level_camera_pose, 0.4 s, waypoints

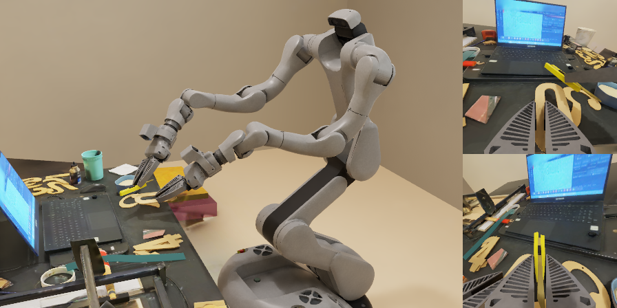R -331 722 1677, -40 61 -68, -71 26 65, 20. L -248 752 1622, -83 54 -13, -23 -12 97, 16. Base. Camera 824, 0 34 94, 100 0 0
R417681669460561432429526565020 L438688655417554487477488597016 B500500500

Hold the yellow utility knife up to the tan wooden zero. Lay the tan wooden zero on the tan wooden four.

R421681661460560431429527565000 L438688655417554487477488597000
